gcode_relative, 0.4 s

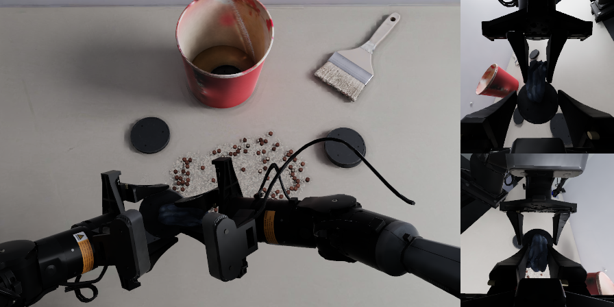R 198 57 169, 19 86 -48, 82 13 56, 31. L 203 93 153, 46 -71 -52, -82 -13 -56, 73. Camera -2 -8 850, 40 1 -92, 0 -100 -1

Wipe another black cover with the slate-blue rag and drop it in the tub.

T1 G91 G1 X-1.7 Y38.5 Z-3.0 A0.7 B0.2 C0.2 S0.0
T2 G91 G1 X0.5 Y0.1 Z1.0 A-0.3 B-0.3 C0.0 S32.5
